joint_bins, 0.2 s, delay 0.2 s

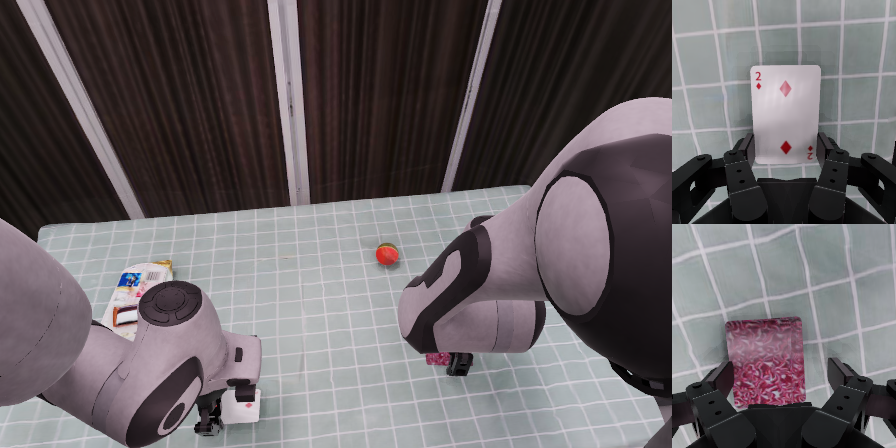R joints -2 10 1 -157 2 165 49, 380 -260 21, -4 1 -100, -99 13 4, 80. L joints 34 0 -50 -171 12 170 16, 291 156 35, 0 4 -100, -100 -1 0, 52. Camera 9 -36 809, 66 -2 -75, -4 -100 -1

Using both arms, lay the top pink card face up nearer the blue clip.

128 128 128 128 128 127 129 241 113 131 146 130 140 129 119 126
